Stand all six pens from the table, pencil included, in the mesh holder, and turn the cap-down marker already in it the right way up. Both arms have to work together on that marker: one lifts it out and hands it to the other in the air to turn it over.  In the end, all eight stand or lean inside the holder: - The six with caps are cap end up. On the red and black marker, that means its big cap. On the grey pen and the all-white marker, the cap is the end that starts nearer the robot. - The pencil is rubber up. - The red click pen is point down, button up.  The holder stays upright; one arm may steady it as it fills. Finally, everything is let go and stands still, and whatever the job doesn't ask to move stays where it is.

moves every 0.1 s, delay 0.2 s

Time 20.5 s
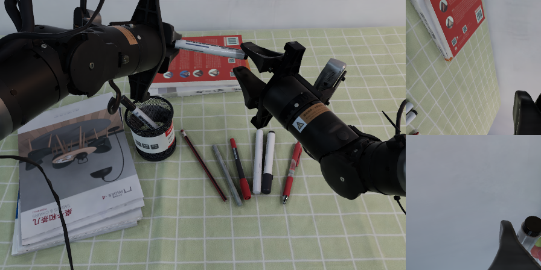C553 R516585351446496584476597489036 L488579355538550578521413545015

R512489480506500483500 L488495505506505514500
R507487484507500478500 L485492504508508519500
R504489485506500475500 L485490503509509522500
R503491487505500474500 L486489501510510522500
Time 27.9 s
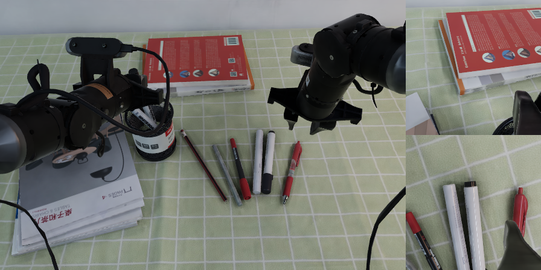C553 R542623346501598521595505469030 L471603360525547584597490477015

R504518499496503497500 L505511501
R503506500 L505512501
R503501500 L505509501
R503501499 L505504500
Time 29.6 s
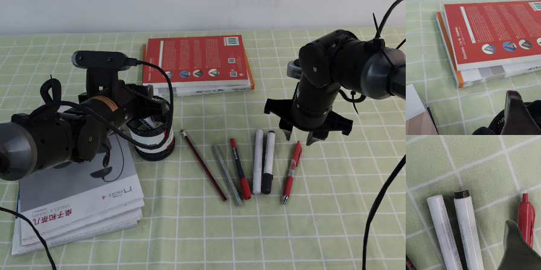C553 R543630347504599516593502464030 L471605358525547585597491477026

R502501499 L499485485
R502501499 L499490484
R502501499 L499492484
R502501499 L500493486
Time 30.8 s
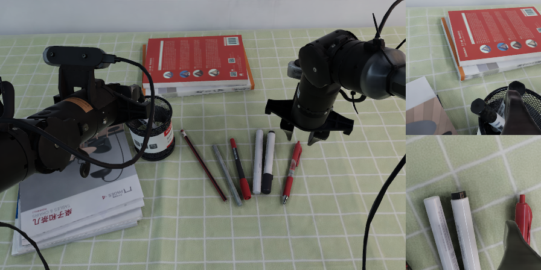C553 R543630347505599516594501465030 L468597349525546585597490477026

L503496497
L503496497
L503497497
L503497498
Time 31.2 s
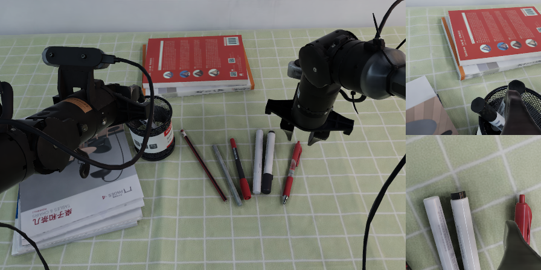C553 R543630346505599516594501465030 L468597348525547585597490477026

L503497498
L503496498
L503496498
L503496498
L503496498
L503497498
R499504500 L500489485501502500500
R499507500 L498481472500503501500
R499510501 L497475463500505501500
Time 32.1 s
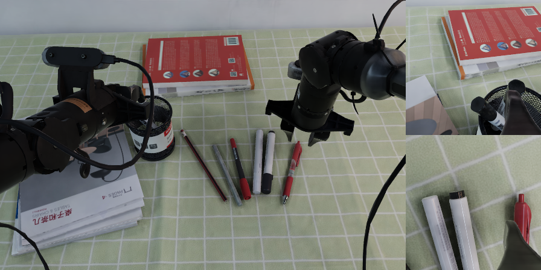C553 R543630346505599516594501465030 L468596348525547585597490477026

R499509501 L498480470500504502500
R498508502 L497481470501504502500
R497507503 L495481467501504502500
R497508503 L494478462501504502500
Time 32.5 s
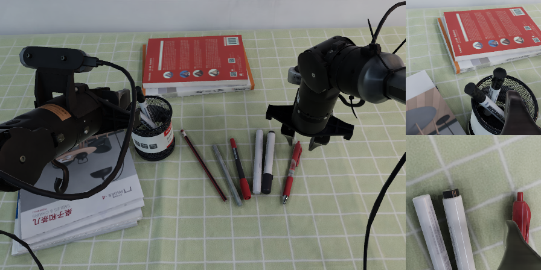C553 R544633345506599514593499464030 L467589338529547584596491472026

R497506503 L495483470500503502500
R497506502 L495483469500503502500
R497507502 L494482467500503502500
R497508503 L494479462501503502500
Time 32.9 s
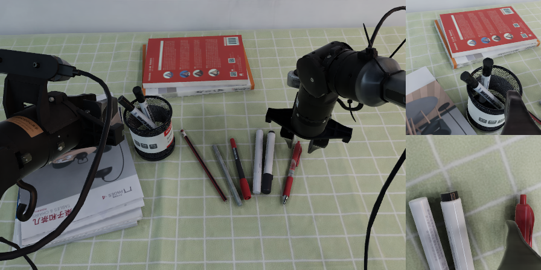C553 R544635345506599514593499464030 L465583328531546583595493469026

R497507503 L495484470501503502500
R497506503 L495484469501503502500
R497507502 L496483466501503502500
R497507502 L495480462501503501500
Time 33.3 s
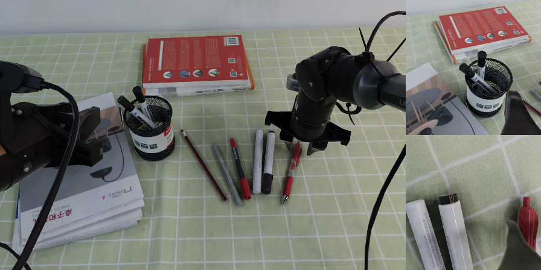C553 R544637346506599514593499464030 L463577317532546583594495466026

R497506502 L496483469501503501500
R497504502 L496483474502503501500
R496502502 L497482477502503501500
R497501502 L498482478503503500500
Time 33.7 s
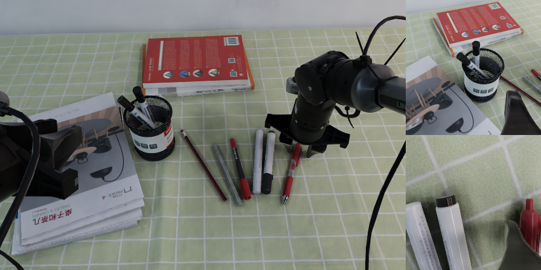C553 R544639345506599514593499464030 L460573307533547582593497464026

R497501502 L499484481503503500500
R496501502 L500486484503502500500
R496501502 L500487487502502500500
R497501502 L499488490
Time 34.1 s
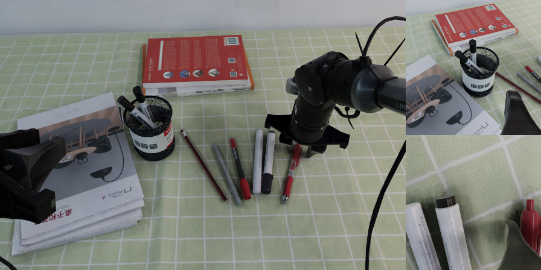C553 R544639345506599514593499464030 L460569300536545582592498461026

R497501502 L498489491
R496501502 L499489490502501500500
R496501502 L499489490503502500500
R496501502 L499489492503501499500
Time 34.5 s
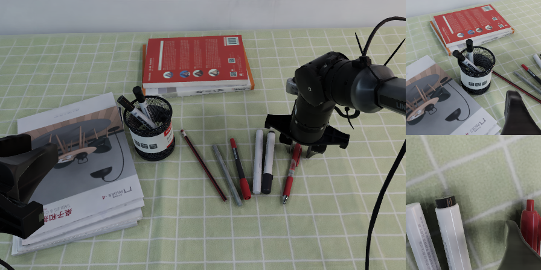C553 R544639345506599514593499464030 L459567297536545582592498460026

R497501502 L499491495
R496500502 L500492497
R496500502 L500493498
R496500502 L500493498
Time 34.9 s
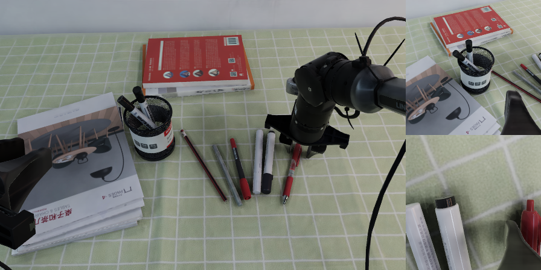C553 R544639345506599514593499464030 L459566296536544582592499460026

R496500502 L501493498
R497500502 L501493498
R497500502 L500493498
R497500502 L500493498
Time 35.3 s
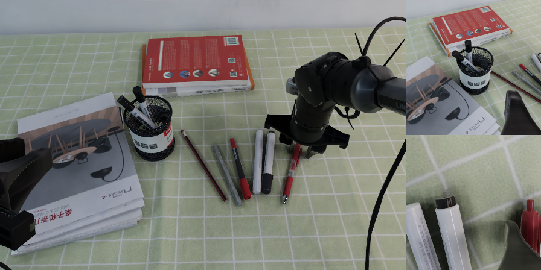C553 R544639346506599515593500464030 L459566296536544582592499460026

R497501501 L500493498
R497500501 L500493498
R497500501 L500493498
R497500501 L500493498
R497499501 L500493498
R497500501 L500493498
R497500501 L500493498
R497500501 L500493499
R497499501 L500494499
R497499501 L500495499
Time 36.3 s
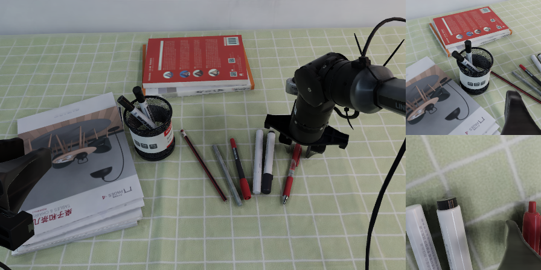C553 R544639346506599515593500464030 L459566296537544582592499460026

R498499501 L500495499
R498499501 L500495499
R498499501 L501495499
R498499501 L501495499
R498499501 L500496499
R498499501 L500496499
L500496499
L501496499
L501496499
R499499501501499500495 L500496499
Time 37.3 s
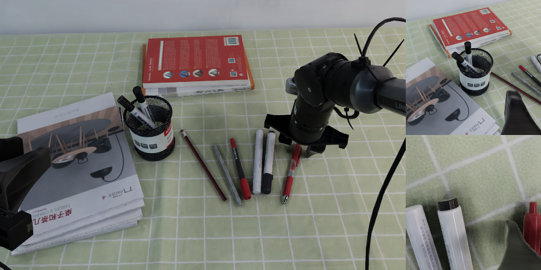C553 R544639346506599515593500464030 L459566296537544582592499460026

R499500501501499500495 L500496499
R500500501501500500492 L500496499
R500500500500500500492 L500496499
R501500499500500500492 L500496499
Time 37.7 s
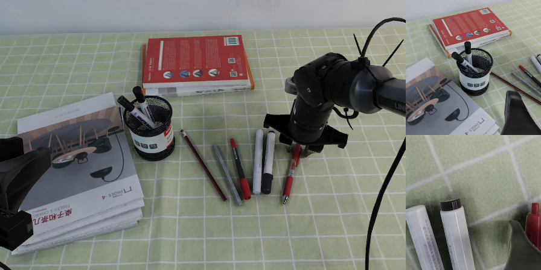C553 R543639346506599516594500465023 L459566296537544582592499460026

R501500499500500500492 L500496499
R501500499500500500493 L500496499
R500500498500500500494 L500496499
R500500498500500500495 L500496499
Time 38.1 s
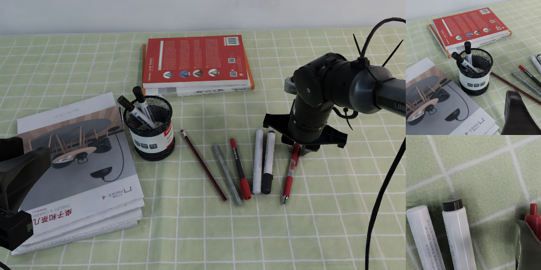C553 R543639347506599516594501465015 L459566296537544582592499460026

R500500498500500500495 L500496499
R501488498500500500506 L500496499
R501475498 L500496499
R497463500506495501500 L500496499
R492455502512490503500 L500496499
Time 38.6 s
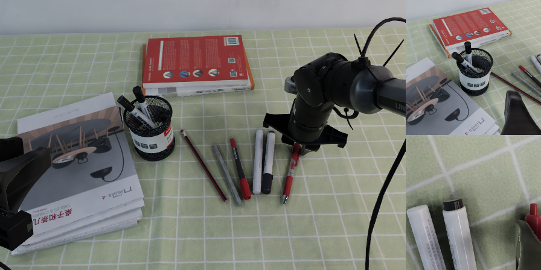C553 R543638347505598517594501465015 L459566296537544582592499460026

R484454506517486505500 L500496499
R479458507518484506500 L500496499
R473462509519484506500 L500496499
R470464510519484507500 L501496499
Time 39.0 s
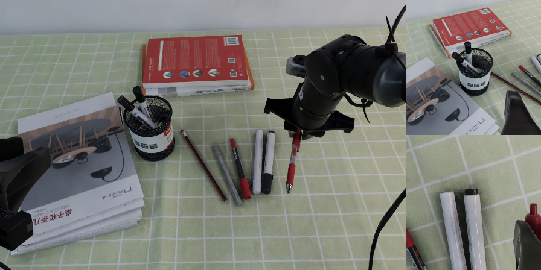C553 R540624347498595531597509476015 L459566296537544582592499460026

R466464510519484507500 L501496499
R464463511520484507500 L500496499
R462462510520484508500 L500496499
R461461510520485508500 L500496499
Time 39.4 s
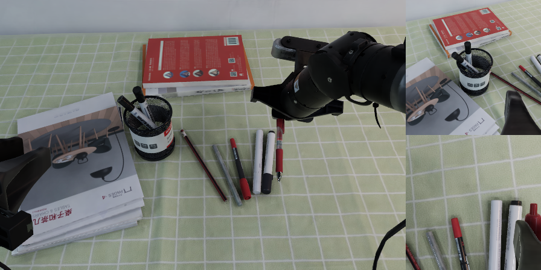C553 R531615350487587547598518494015 L459566296537544582592499460026

R461460510520485508500 L500496499
R460460509521486508500 L500496499
R461459509521486508500 L500496499
R461457508522487508500 L500496499
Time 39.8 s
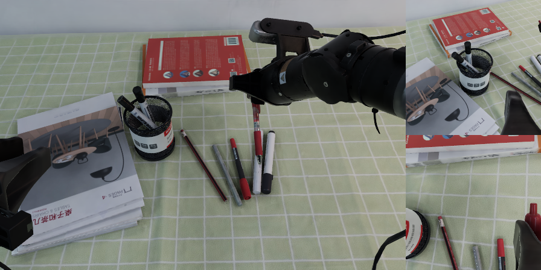C553 R517603354470572562595525518015 L459566296537544582592499460026

R462457507522487507500 L500496499
R462455507523488508500 L500496499
R463453507524488507500 L500496499
R463452507525489507500 L500497499
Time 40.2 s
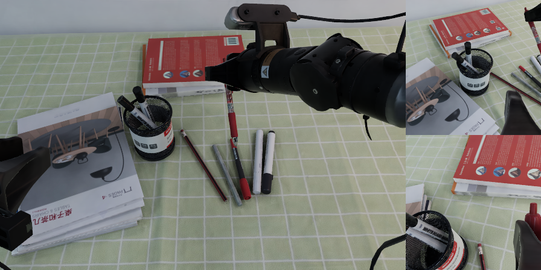C553 R505593356455555570589525537015 L459565296537544582592499460026

R464454507525489506500 L500497500
R464456506525490506500 L500497500
R465456505526491506500 L501497499
R465456504526491506500 L501497499
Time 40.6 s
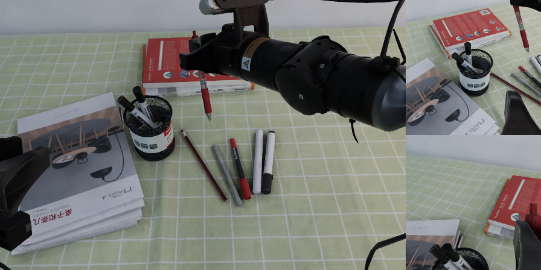C553 R493580358443533575582518554015 L459565296537543582592499460026

R466456503526492507500 L500497500
R466456502526493507500 L500497500
R465456500526494507500 L500497500
R465457499526495508500 L501497499
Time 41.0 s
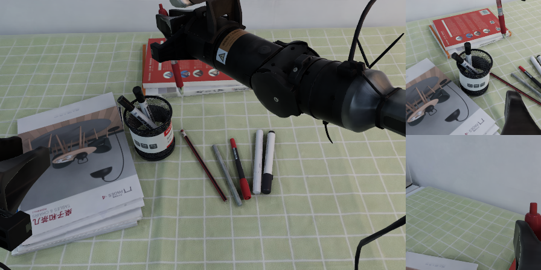C553 R482569360434510575575507565015 L459565296537543582592499460026

R477474501517497506500 L501497499
R489490502508499503500 L500497500
R497500504 L500497500
R500499504 L500497500
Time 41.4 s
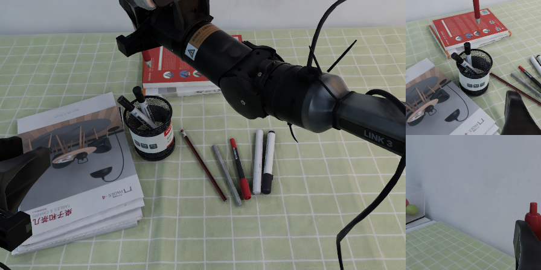C553 R472562359430493571571497570015 L459565295537543582592499460026

R500499504 L500497500
R500499503501501501500 L500497500
R500500503 L500497500
R501502504500501500500 L501497500
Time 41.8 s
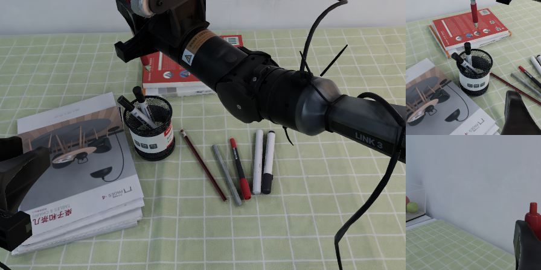C553 R472565360430493571571496570015 L459565296537543582591499460026

R501502504 L501497499
R501500504 L501497499
R501499503 L500497500
R501497503 L500497500
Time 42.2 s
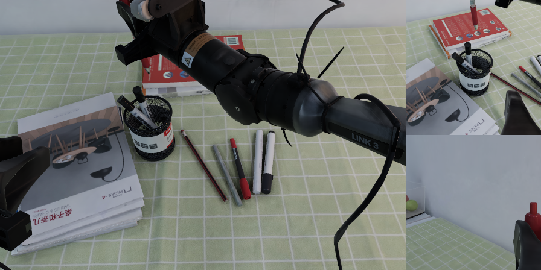C553 R471566360430494571571496570015 L459565295537543582591499460026

R501496502 L500497500
R501496502 L500497499
R502496502 L501497499
R502496502 L501497499
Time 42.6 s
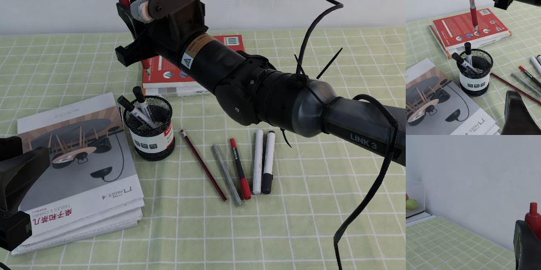C553 R471567360430495571571496570015 L459565296537543582592499460026

R502496502 L500497500
R502496502 L500497500
R501496502 L500497500
R501496502 L500497500
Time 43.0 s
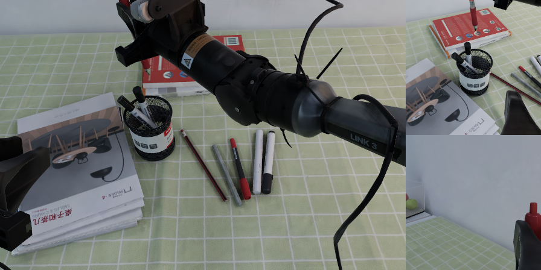C553 R471567360430495571571496570015 L459565295537543582592499460026

R501496502 L501497500
R501496502 L501497499
R501496502 L501497499
R501496502 L500497500
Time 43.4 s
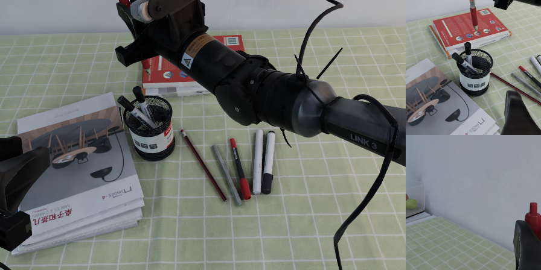C553 R471567360430494571571496570015 L459565296537543582591499460026

R501496501 L500497500
R501497501 L500497500
R501497501 L500497500
R501497501 L500497500
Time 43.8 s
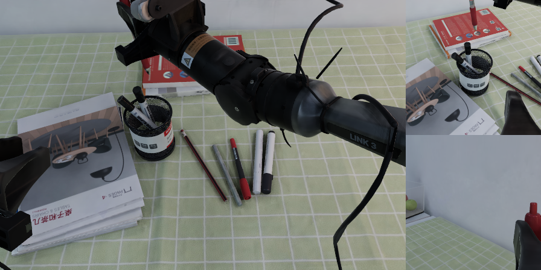C553 R471566361430494571571496570015 L459565295537543582591499460026

R501498501 L501497499
R501498501 L501497499
R501497501 L501497500
R503502506498502503500 L500497500
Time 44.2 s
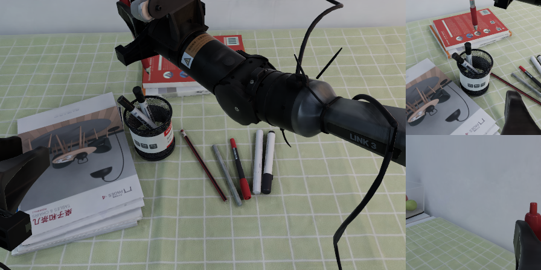C553 R471566360430494571571496570015 L459565296537543582592499460026

R506506512496504505500 L500497500
R506514510496504505500 L500497500
R505520506498502503500 L501497499
R504525502 L501497499
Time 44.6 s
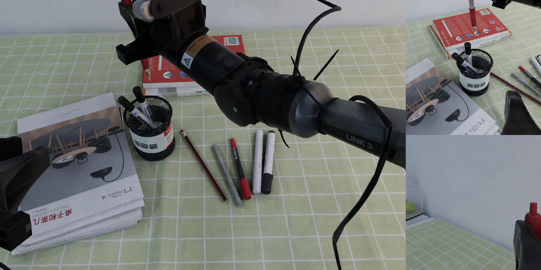C553 R472568362432494573573501568015 L459565296537543582592499460026

R503530501 L500497500
R503533500 L500497500
R504533500 L500497500
R504532499 L500497500
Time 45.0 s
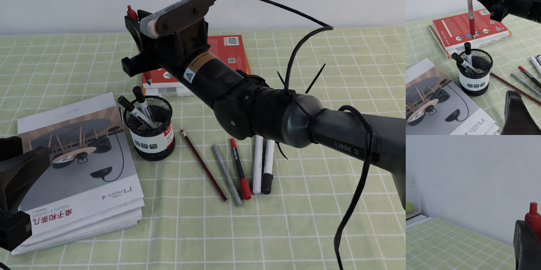C553 R473576362433493573573503568015 L459565296537543582592499460026

R504532499 L501497500
R503531499 L501497499
R503530499 L500497500
R503529498 L500497500
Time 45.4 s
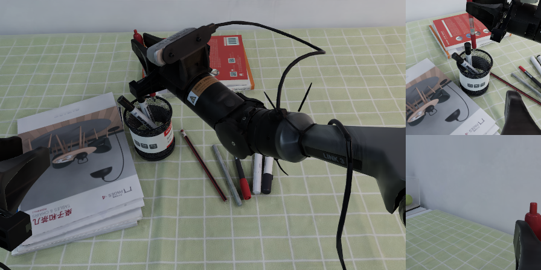C553 R473586362432493573573502568015 L459565295537543582591499460026

R503528498 L500497500
R503526498 L500497500
R503526498 L501497500
R502524498 L501497499
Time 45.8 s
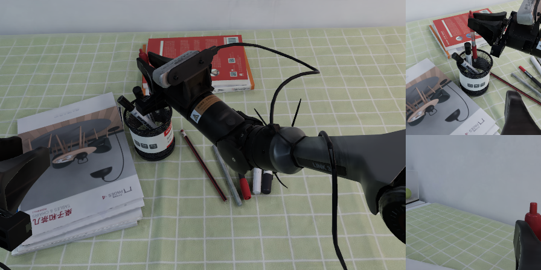C553 R474594361433493573574502568015 L459565296537543582592499460026

R502524498 L501497499
R502523497 L501497500
R502523497 L500497500
R502516498 L500497500
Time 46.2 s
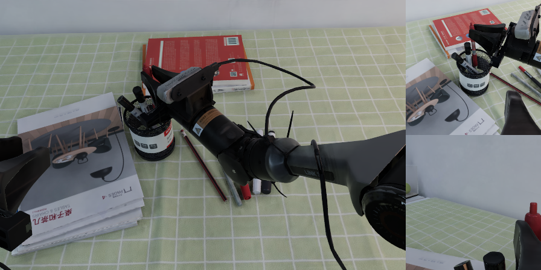C553 R474601361433493573574502568015 L459565295537543582592499460026

R502510499 L500497500
R501505499 L500497500
R501503498 L501497499
R501503498499500499514 L501497499
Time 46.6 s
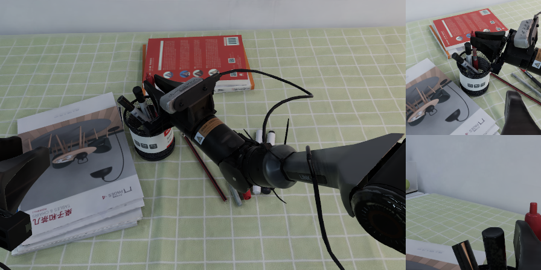C553 R474604361433493574574502568015 L459565296537543582592499460026

R501503499499500499512 L501497500
R501503499499500499507 L500497500
R501503499 L500497500
R501503499 L500497500
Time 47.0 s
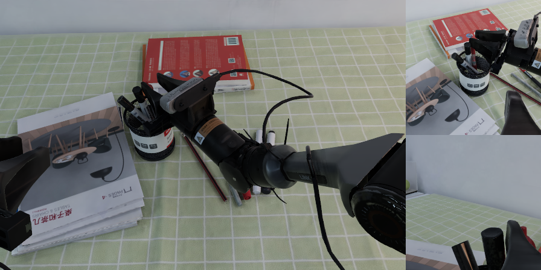C553 R474604361433492574574502568027 L459565296537543582592499460026

R501503499 L501497499
R506496493 L501497499
R511488488 L500497500
R515482484 L500497500
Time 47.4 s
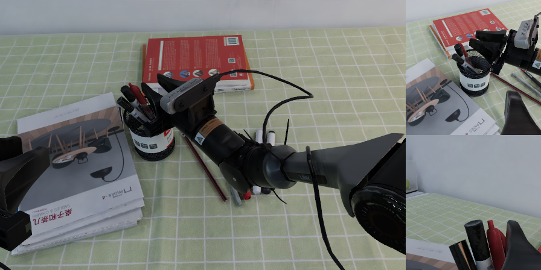C553 R475605360433494574574502568027 L459565295537543582591499460026

R515481483 L500497500
R512485487 L500497500
R510491488 L501497499
R509496490 L501497499
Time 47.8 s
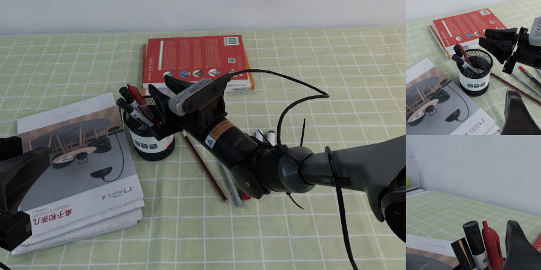C553 R480600355433495574574502568027 L459565296537543582592499460026

R509498490 L500497500
R508498492 L500497500
R507497492 L500497500
R506496493 L500497500
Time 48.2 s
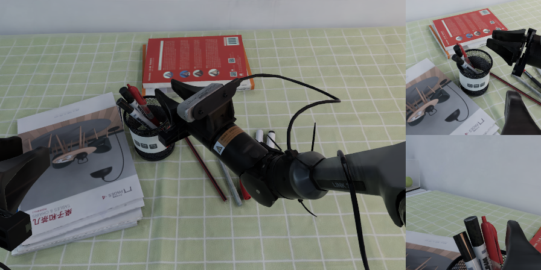C553 R482601352433495574574502568027 L459565296537543582592499460026

R506496493 L501497499
R506496494 L501497499
R504496496 L500497500
R502496497 L500497500
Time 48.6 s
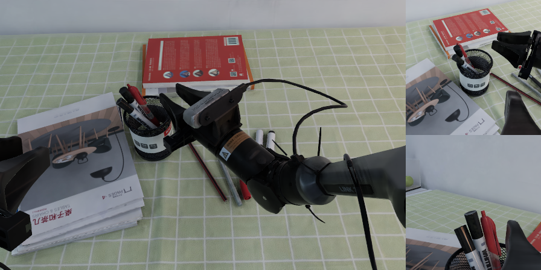C553 R484601350433495574574502568027 L459565295537543582591499460026

R501495498 L500497500
R501495499 L500497500
R501495500 L500497500
R500496499 L500497500
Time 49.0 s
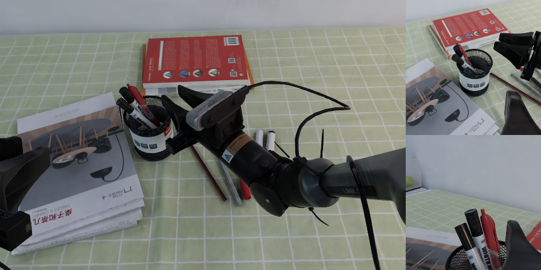C553 R485601349433495574574502568027 L459565295537543582591499460026

R500496499 L500497500
R500496500 L501498500
R501496500
R501496500
R501496500
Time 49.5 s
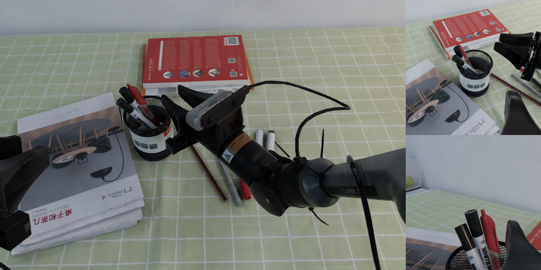C553 R485601349433495574574502568027 L459565296537543582591499460026

R500496499
R500496499
R500496499
R501497500
